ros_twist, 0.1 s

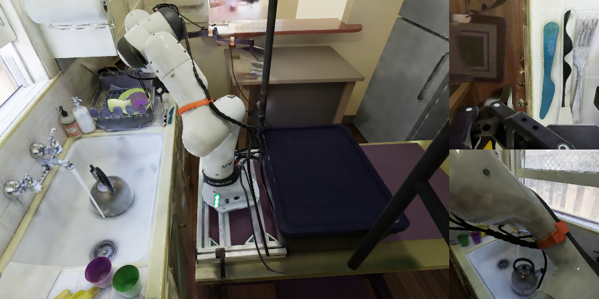R 244 -597 110, 2 1 -100, 100 -1 2, 89. Camera 4 626 862, -4 -74 -67, -100 5 0

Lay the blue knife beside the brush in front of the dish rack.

twist: {linear: {x: -0.008, y: -0.001, z: 0.000}, angular: {x: 0.04, y: 0.00, z: 0.02}}
gripper: {position: 0.089}
